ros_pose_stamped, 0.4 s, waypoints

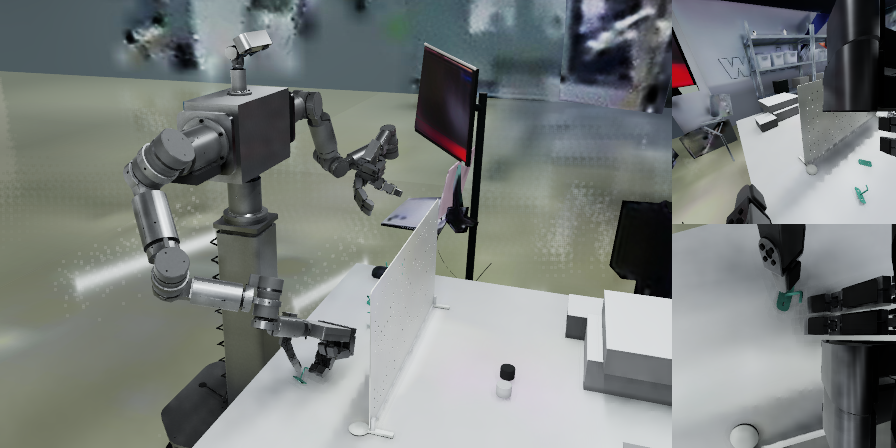R 301 -256 37, -13 -32 -94, -88 -40 26, 35, tips -108 -49 144, -115 -85 144, -91 -101 142, -51 -80 43, -35 -101 42. L 338 444 340, 92 0 -39, 14 -94 32, 168, tips -105 4 160, -204 187 112, -182 212 112, -47 83 41, -29 104 40. Camera 898 -1679 1015, -32 88 -34, 94 34 0
right_pose: {position: {x: 0.3015, y: -0.2561, z: 0.0366}, orientation: {x: 0.837, y: -0.518, z: 0.032, w: 0.173}}
right_gripper: {position: 0.0353}
right_thumb: {thumb_x: -0.1078, thumb_y: -0.0489, thumb_z: 0.1441}
right_index: {index_x: -0.1153, index_y: -0.0846, index_z: 0.1438}
right_middle: {middle_x: -0.0914, middle_y: -0.1007, middle_z: 0.1415}
right_ring: {ring_x: -0.0509, ring_y: -0.0796, ring_z: 0.0426}
right_little: {little_x: -0.0345, little_y: -0.1012, little_z: 0.0421}
left_pose: {position: {x: 0.3377, y: 0.4443, z: 0.3398}, orientation: {x: 0.819, y: 0.147, z: 0.546, w: 0.096}}
left_gripper: {position: 0.1680}
left_thumb: {thumb_x: -0.1049, thumb_y: 0.0040, thumb_z: 0.1602}
left_index: {index_x: -0.2044, index_y: 0.1867, index_z: 0.1121}
left_middle: {middle_x: -0.1820, middle_y: 0.2115, middle_z: 0.1125}
left_ring: {ring_x: -0.0465, ring_y: 0.0835, ring_z: 0.0412}
left_little: {little_x: -0.0288, little_y: 0.1038, little_z: 0.0398}

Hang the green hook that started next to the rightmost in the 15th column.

right_pose: {position: {x: 0.3020, y: -0.2571, z: 0.0340}, orientation: {x: 0.837, y: -0.518, z: 0.032, w: 0.172}}
right_gripper: {position: 0.0342}
right_thumb: {thumb_x: -0.1081, thumb_y: -0.0492, thumb_z: 0.1438}
right_index: {index_x: -0.1154, index_y: -0.0847, index_z: 0.1438}
right_middle: {middle_x: -0.0909, middle_y: -0.1001, middle_z: 0.1409}
right_ring: {ring_x: -0.0512, ring_y: -0.0798, ring_z: 0.0419}
right_little: {little_x: -0.0348, little_y: -0.1013, little_z: 0.0414}
left_thumb: {thumb_x: -0.1049, thumb_y: 0.0043, thumb_z: 0.1601}
left_index: {index_x: -0.2041, index_y: 0.1865, index_z: 0.1124}
left_middle: {middle_x: -0.1817, middle_y: 0.2112, middle_z: 0.1129}
left_ring: {ring_x: -0.0465, ring_y: 0.0835, ring_z: 0.0411}
left_little: {little_x: -0.0290, little_y: 0.1039, little_z: 0.0392}
